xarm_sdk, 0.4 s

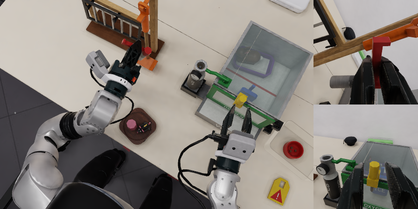R 356 -121 227, 97 26 -1, 26 -97 4, 27. L 371 155 226, 99 16 -6, 12 -37 92, 8. Camera 145 -36 849, 20 12 -97, 52 -85 0
right.set_servo_cartesian([356.1, -121.4, 226.9, 105.7, -87.4, 89.2])
right.set_gripper_position(278)
left.set_servo_cartesian([371.0, 155.3, 225.8, 93.7, -22.4, 97.9])
left.set_gripper_position(82)

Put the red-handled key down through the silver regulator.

right.set_servo_cartesian([356.1, -121.3, 227.1, 102.6, -87.3, 92.2])
right.set_gripper_position(289)
left.set_servo_cartesian([361.6, 124.5, 220.8, 97.7, -18.1, 91.1])
left.set_gripper_position(0)
